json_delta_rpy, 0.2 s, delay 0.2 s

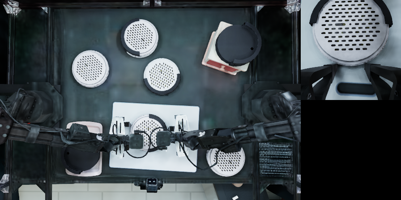R -104 -75 27, -1 41 -91, -100 -3 0, 4. L -109 92 25, 1 -40 -92, -100 1 -2, 50. Camera 2 -5 867, 3 1 -100, 0 -100 -1

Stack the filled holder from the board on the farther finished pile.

{"right": {"position": {"x": 26.0, "y": 2.6, "z": 25.0}, "rotation": {"roll": 0.0, "pitch": -0.2, "yaw": -0.1}, "grip": 0.06}, "left": {"position": {"x": 26.2, "y": 2.8, "z": 28.9}, "rotation": {"roll": -0.3, "pitch": 0.2, "yaw": -0.2}, "grip": 0.81}}
